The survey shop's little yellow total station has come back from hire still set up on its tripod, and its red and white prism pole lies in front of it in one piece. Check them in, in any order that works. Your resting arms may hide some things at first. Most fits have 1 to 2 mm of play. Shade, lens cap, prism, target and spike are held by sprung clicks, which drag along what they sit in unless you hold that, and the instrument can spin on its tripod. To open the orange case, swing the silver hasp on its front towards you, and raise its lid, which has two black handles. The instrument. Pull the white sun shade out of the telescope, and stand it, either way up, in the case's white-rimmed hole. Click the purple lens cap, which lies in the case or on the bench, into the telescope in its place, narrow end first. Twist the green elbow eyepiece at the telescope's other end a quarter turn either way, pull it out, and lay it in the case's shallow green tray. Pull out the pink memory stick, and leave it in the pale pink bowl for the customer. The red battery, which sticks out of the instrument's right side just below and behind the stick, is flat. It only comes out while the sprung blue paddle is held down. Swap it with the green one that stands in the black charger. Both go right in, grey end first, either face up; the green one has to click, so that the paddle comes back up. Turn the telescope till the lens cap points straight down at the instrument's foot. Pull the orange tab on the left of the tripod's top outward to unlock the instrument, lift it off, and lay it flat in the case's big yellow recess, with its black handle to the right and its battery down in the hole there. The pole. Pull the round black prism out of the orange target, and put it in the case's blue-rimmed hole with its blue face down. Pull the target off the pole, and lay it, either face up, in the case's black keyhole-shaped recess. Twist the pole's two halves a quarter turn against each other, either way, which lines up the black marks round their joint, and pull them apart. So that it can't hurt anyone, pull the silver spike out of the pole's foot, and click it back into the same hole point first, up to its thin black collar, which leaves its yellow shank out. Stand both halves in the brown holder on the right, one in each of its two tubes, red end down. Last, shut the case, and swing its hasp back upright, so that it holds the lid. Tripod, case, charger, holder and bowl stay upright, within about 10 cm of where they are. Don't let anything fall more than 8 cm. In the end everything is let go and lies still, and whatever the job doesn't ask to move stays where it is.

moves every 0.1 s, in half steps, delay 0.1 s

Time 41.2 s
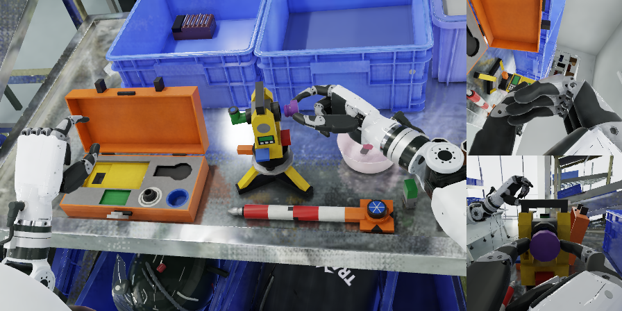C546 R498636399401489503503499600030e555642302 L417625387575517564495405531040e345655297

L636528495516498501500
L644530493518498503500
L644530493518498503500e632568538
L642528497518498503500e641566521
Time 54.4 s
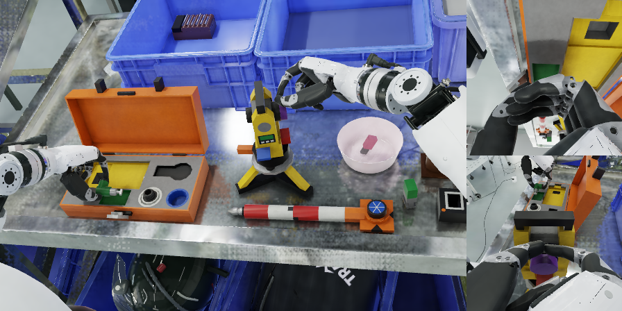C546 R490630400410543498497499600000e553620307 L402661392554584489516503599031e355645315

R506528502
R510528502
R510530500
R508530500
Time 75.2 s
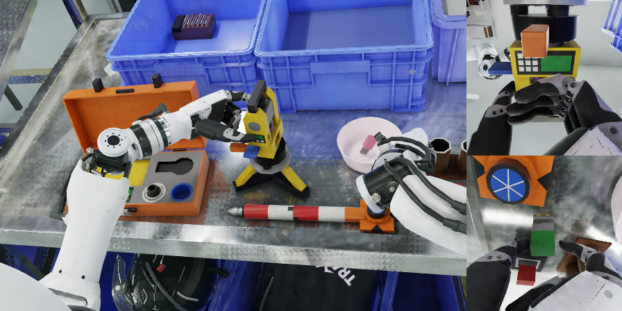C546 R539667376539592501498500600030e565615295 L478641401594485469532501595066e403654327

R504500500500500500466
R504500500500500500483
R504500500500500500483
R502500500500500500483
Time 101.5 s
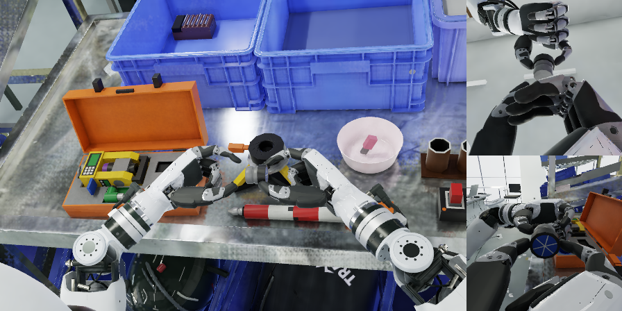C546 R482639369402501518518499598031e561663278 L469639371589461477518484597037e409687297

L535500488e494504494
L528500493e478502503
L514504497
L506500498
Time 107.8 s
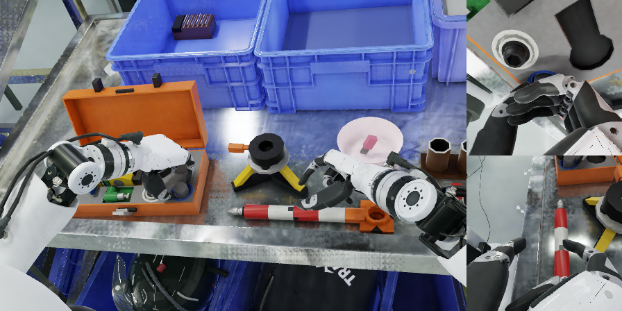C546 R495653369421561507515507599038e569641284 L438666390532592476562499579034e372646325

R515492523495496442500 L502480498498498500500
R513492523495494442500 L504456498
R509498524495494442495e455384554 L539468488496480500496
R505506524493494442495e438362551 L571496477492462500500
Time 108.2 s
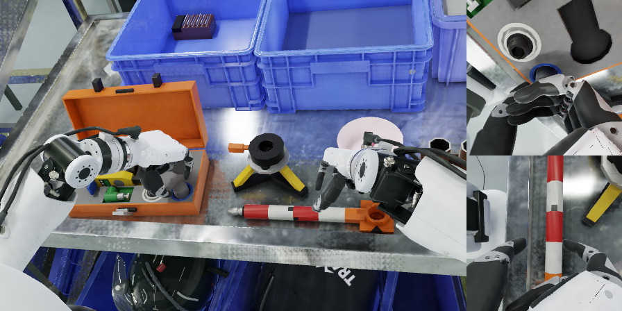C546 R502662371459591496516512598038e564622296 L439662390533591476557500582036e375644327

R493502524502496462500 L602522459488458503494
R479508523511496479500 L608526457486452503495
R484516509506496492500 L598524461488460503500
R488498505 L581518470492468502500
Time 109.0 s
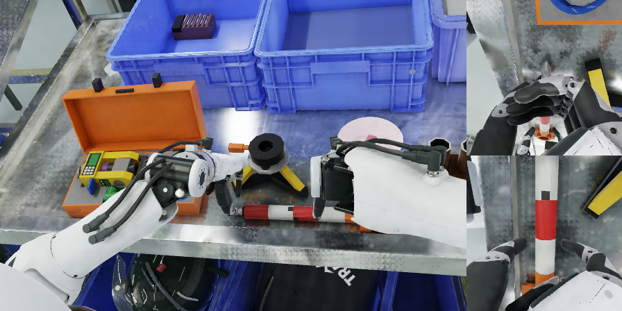C546 R501668374482598493516510598036e554605304 L465668380541590482517512598034e400639333

hold
hold
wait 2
R498516498 L500518498
R494534496500502500500 L500536496
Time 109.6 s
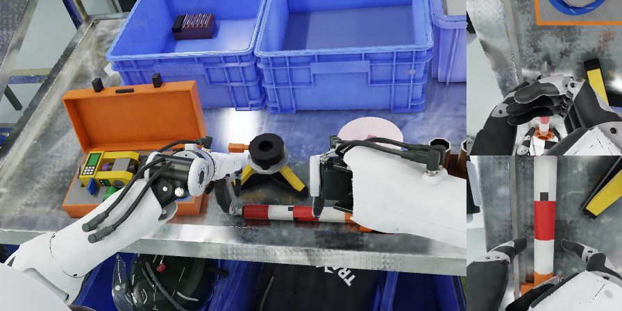C546 R501668374482598493516510598036e554605304 L465667380541590482516512598034e399639333

R494542492 L500542492
R492534492 L500534494
R496520494e494496504 L500518496
R498512494e496492502 L500508498
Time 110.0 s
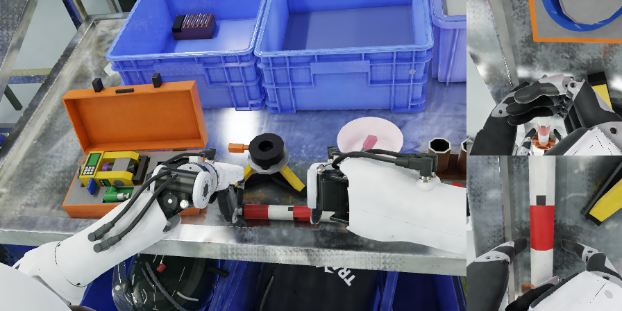C546 R500674374482598494517509598035e553607305 L465674380541590482516512598034e399643332

R498496500500500500469 L502502500500502500470
R498498500500500500469 L502502500500500500470
R500500498500500500483 L500502498500500500494
R500502498500500500483 L500502498500500500494
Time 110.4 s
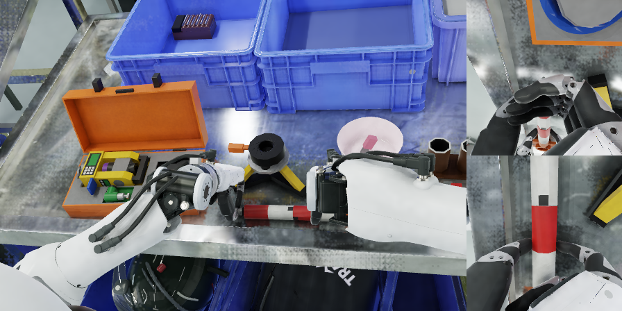C546 R500674374483598494517509598023e553606305 L465674380541590482516512598011e399643332

R500502498500500500483 L502502498500500500494
R508502498 L492502500
R518502495 L484500501
R524500497 L478502503
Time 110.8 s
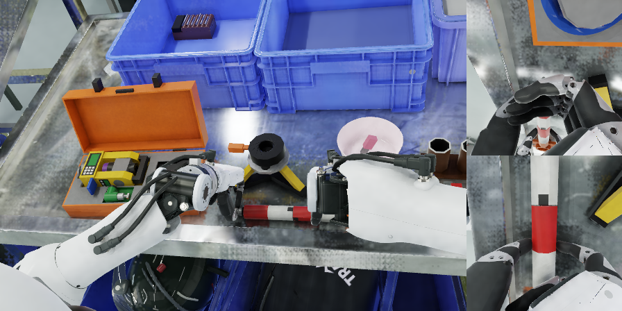C546 R500675374482598494516509598023e553606305 L464674379541590482517512598011e398644332

R530500497e507476486 L474502505
R520500497e502478490 L484500503
R514498499 L494498502
R506500500
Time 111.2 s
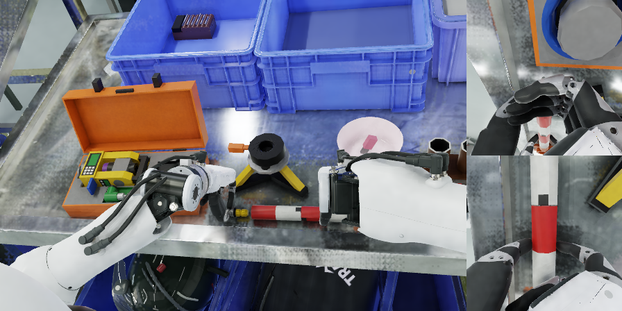C546 R503675373482598494516509598023e555603303 L461675380540590482516512598011e395644331

hold
hold
L498472502
L496446502
R482500503 L496430504
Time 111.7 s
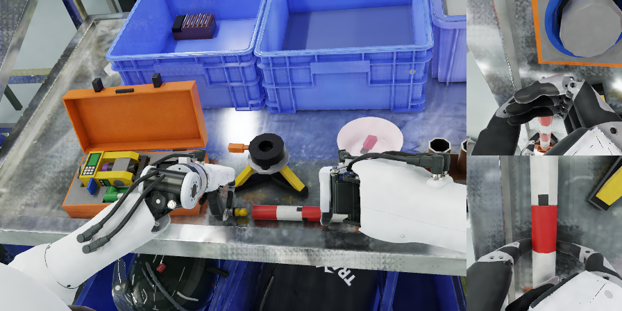C546 R504675373482598494517509598023e554603303 L460672380540590482516513598011e395643332

R460500506e465482522 L494432504
R444502509e453476530 L496460504
R500500500500500500490 L500500500
R500500500500500500490 L500500500
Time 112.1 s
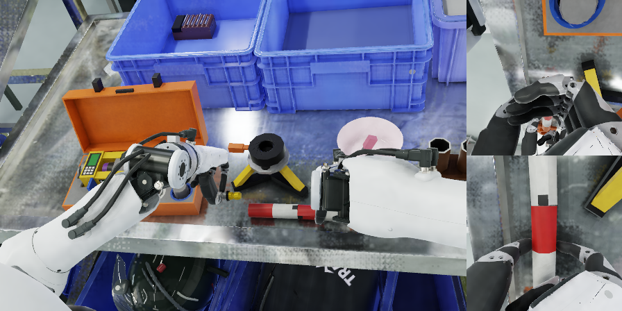C546 R502675374482598494520509597023e552602304 L460662380541590482517512598011e395636333

R522500497 L498496500
R508502500 L500490502
R506502500
Re506512500
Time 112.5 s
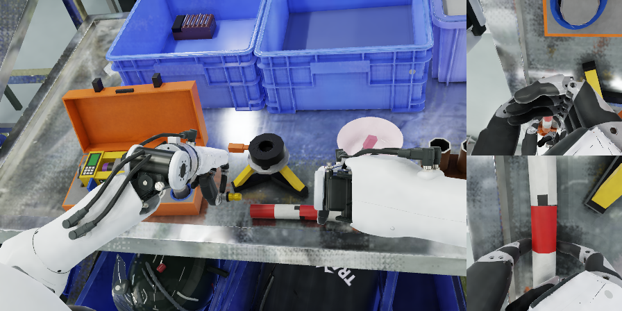C546 R503675374482598494520510597023e552600304 L460663380540590482517512598011e395636333

Re504512500
R500504498
hold
hold
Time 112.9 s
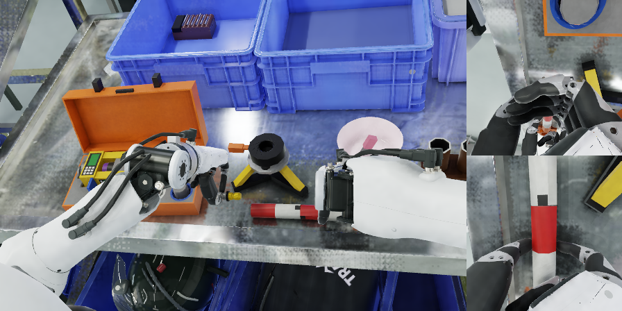C546 R503675374482598494520509598023e553601304 L460662380540590482516512598011e395636333

hold
R498490500
R496478500
R478478505
R461482512e463472518
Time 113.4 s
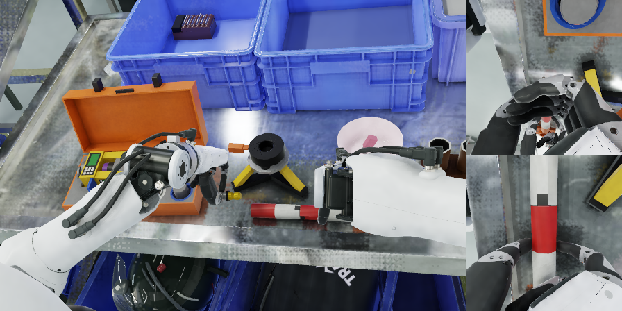C546 R503673373482598493521511597023e552600304 L460662380540590482516512598011e395636333

R449492513e453470524
R443482517506496500490
R447490515
R456504510
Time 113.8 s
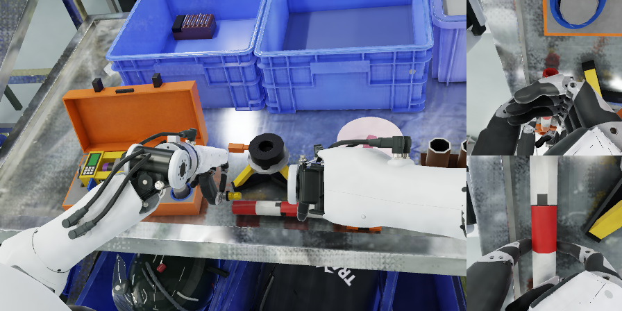C546 R494672375481598494520510597023e545597308 L460662380540590482516512598011e395636333

R474516505e465486516
R488520503e472482509
R490498508
R492498504
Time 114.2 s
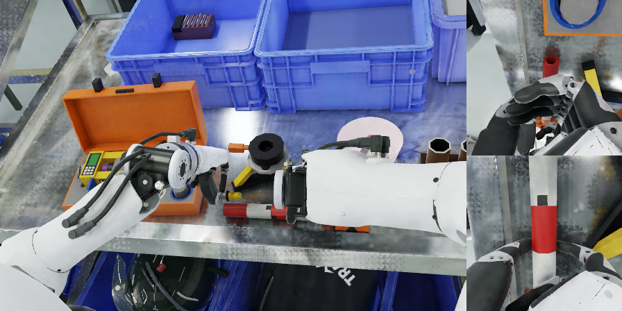C546 R490675376481598494520510597023e540596310 L460662380540590482516512598011e395636333

R496498500500500500517
R496498500500500500517
R496498500500500500515
R498498502500500500505
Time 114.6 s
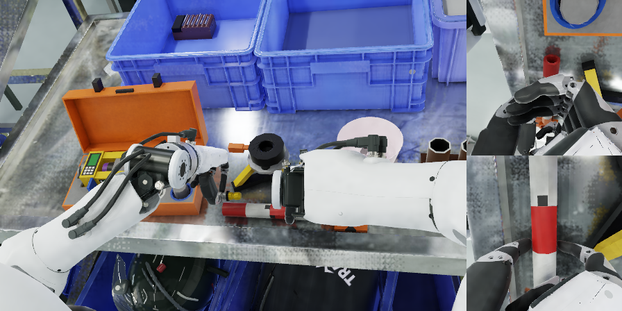C546 R490675376481598494520510597026e540595310 L460662380540590482516512598011e395636333

hold
hold
hold
R502484502
R504470502
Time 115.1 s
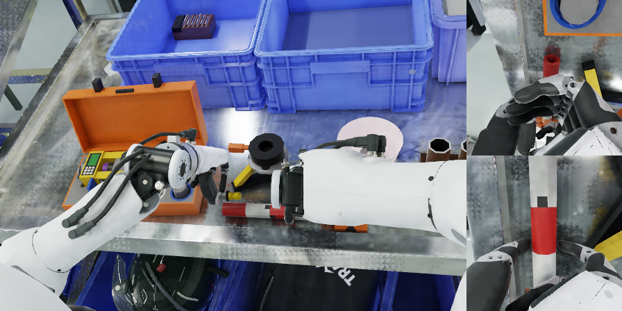C546 R490675376481598494520510597028e539595310 L460662380540590482516512598011e395636333

R508462506
R510462506e487454483
R508476506e487462487
R496476508
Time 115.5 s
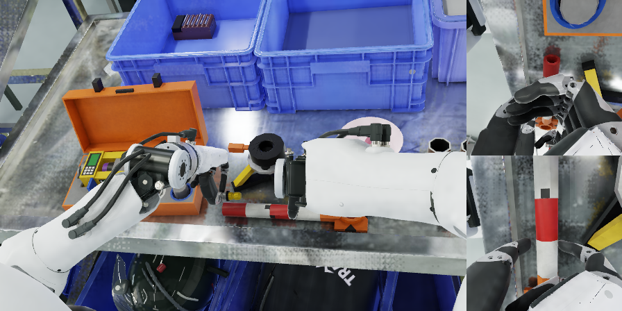C546 R492671375481598492521512597028e539590308 L460662380540590482516512598011e395636333

R498492504
hold
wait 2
R500462500514494499500 L512480503513498485494
R500424502528490499500 L522460505527496471494
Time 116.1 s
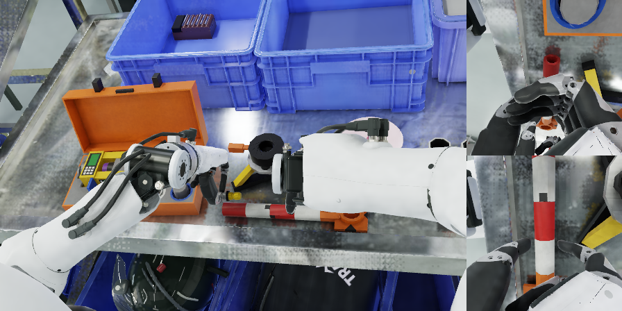C546 R491667376482598495520508598028e539587306 L460661380542589484516510598011e395637333

R504386502538488500496 L538452504532494464494
R508374502542486502500e535444432 L554454499530494464494
R508386502536488502500e525450439 L576458492528496467494
R502400502530492503500 L589468486523496469494
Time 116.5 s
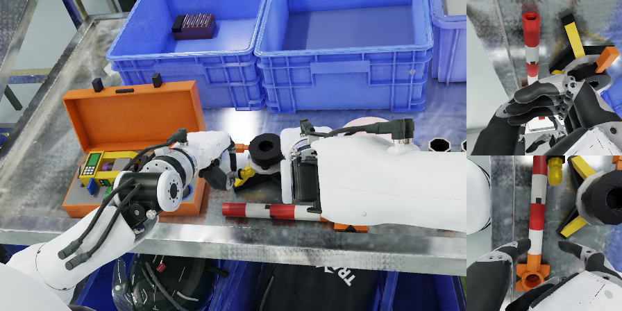C546 R491648377481597517510484598028e544580298 L469651382563578506511483598011e397644331

R502444502518496501500 L579478486517498475494
R504482500 L563484487513500481494e565550469
Re492488492 L530494495508500490494e535532480
Re492488494 L510504496
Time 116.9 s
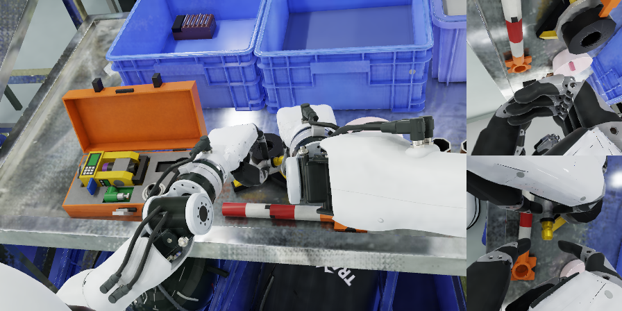C546 R491639377480594527508474596028e546576293 L483646380574566516506470595011e410655326

R496492500
R498496500
R504504500
hold
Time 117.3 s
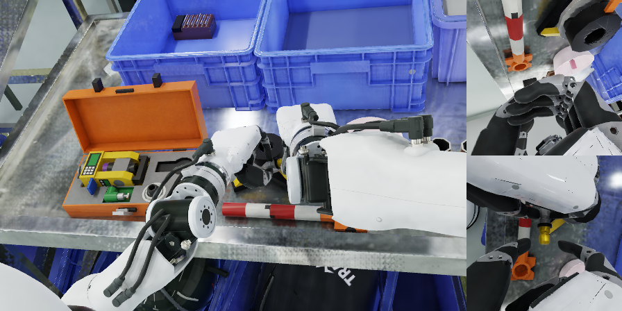C546 R491638377480594527507474596028e545575292 L484646379574565516506470595011e411657325

hold
hold
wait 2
R496516504500502502500
R492532510500504506500
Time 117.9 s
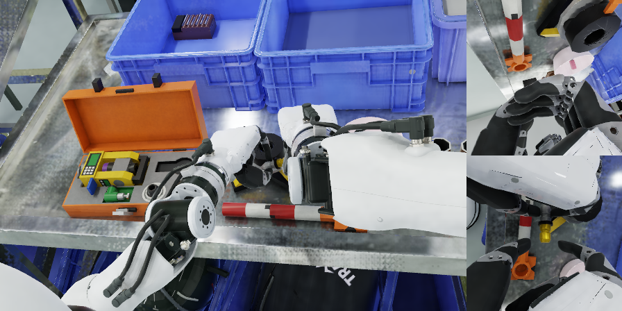C546 R491639377480594527508474596028e545575292 L483646379574565516506469595011e411657325

R492540508
R494536506
R494520502e484496509
R496510500e486492503
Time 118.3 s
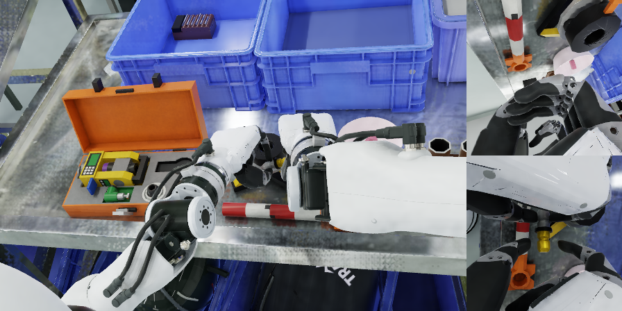C546 R491645379478594527510474596028e545578296 L483646379574565516506469595011e411657325

R494496502502498498473
R496496502500498498473
R498498500500500500494
R498498500500500500494
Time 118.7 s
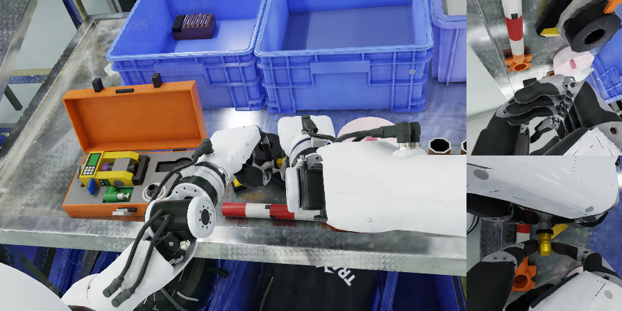C546 R490645379478594527510475596012e543577296 L483646379575565516506469595012e411657325

R500500500500500500494
hold
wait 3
L502500500498500500521
L502500500498500500521
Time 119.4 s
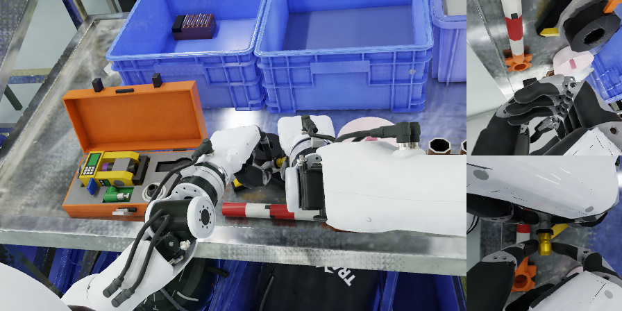C546 R490645379478594527510475596012e543577296 L483646379575565516506469595012e411657325

L500500500500500500514
L502496498502500500505
hold
hold
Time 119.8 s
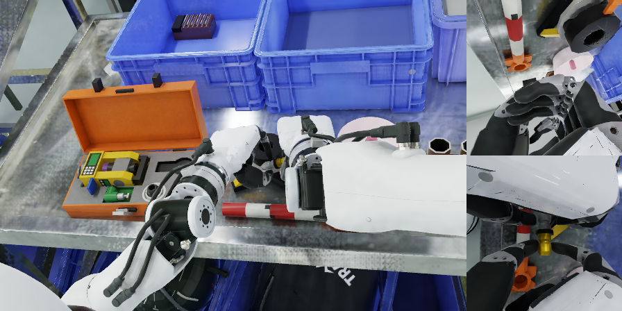C546 R490645379478594527510475596012e543577296 L483646379574565516505470595021e411657325

hold
R527496489497498522494 L492482492496500502500
R555492477496494544494 L483466487492502506500
R583492472493498558494 L494500494479506521506e523468511
R587490472493498560494 L510548502465508532506e544468506
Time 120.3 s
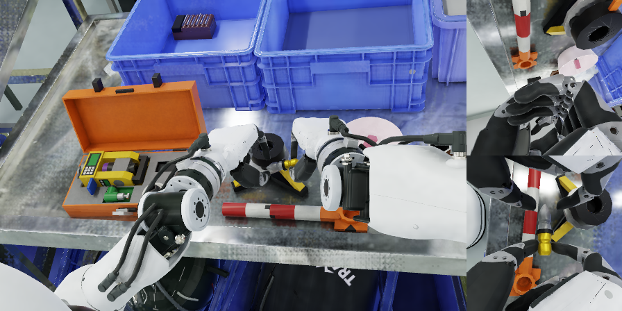C546 R493644377464590524509477597012e552580291 L482644377573567513507474596021e411653327

R591492472493500560494 L528584495458510536508
R591492472493500560494 L528590497460510538506
R589494472493500560494e563586427 L522584493473506523506
R589496472493498560494e547580438 L516572491488502509505e506510496
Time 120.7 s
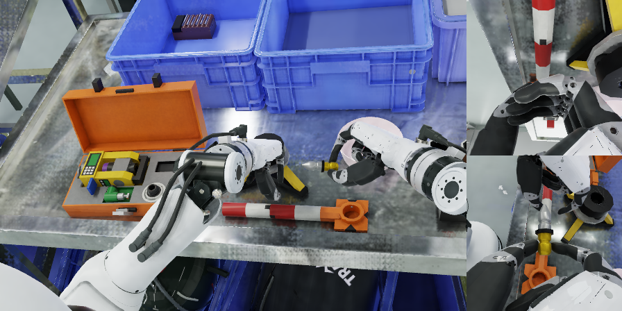C546 R509641370426565517512488599012e572596274 L486660377552584486517505598026e420647328

R591508470489498561494 L508546494e490506500
R591510472489500559494 L496520500
R585506472491498557494 L496500504
R581506470491496555494 L496500504
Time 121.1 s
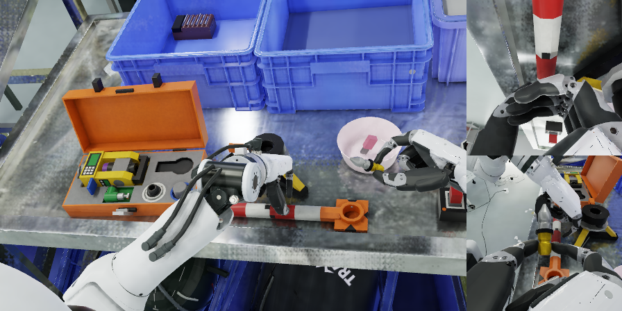C546 R525638364405528511511498599012e578608265 L488667376550585483518510598027e421647327

R575510472492496550494 L498500502
R569512475492496548494 Le488488509
R539516484493498526494 Le488488509
R510518496494500506494e502516498 L494496504
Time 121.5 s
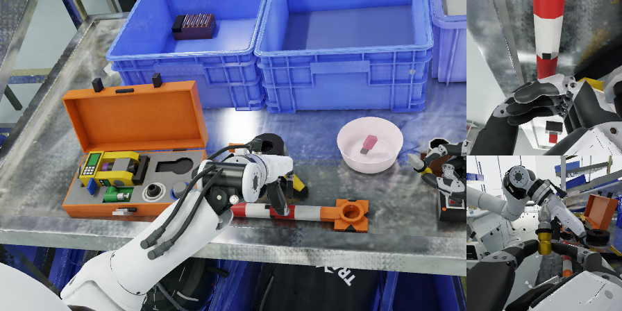C546 R538637359400495507507504600012e579614265 L488667376550585482518510598027e420647328

R496506500 L500500500
R502514498
R502508498
hold
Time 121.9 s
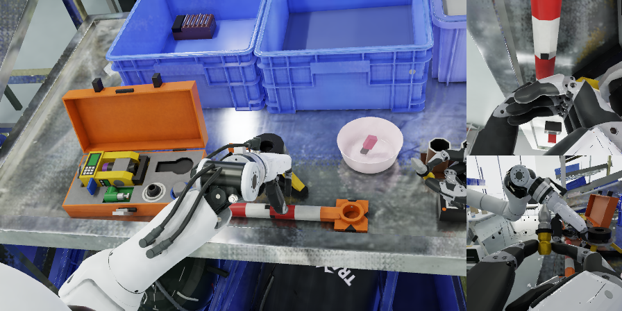C546 R539639358401492507506507600012e579616265 L488667376550585483518509598028e420646328

hold
hold
hold
hold
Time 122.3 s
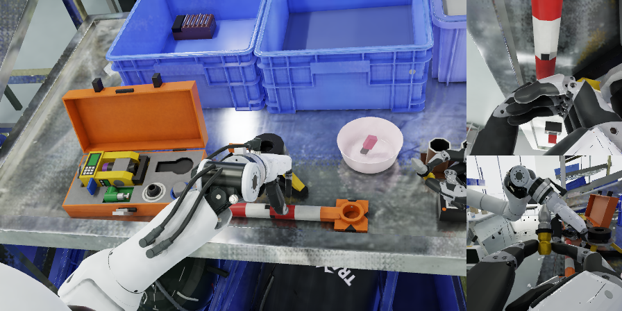C546 R539639358401492507506506600012e579616265 L488667376550585483518509598028e420646328

hold
L502516500
L506534498502502500500
L506540492
L506534490
L504518496
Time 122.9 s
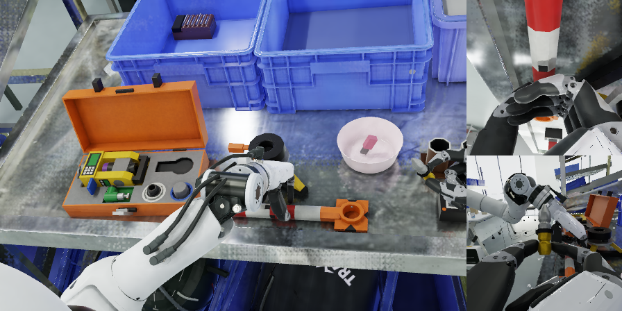C546 R539639358401492507506507600012e579616265 L488672376550585484518508598028e419649327

L502508496
L502502498500500500469
L502502498500500500469
L502502498500500500482
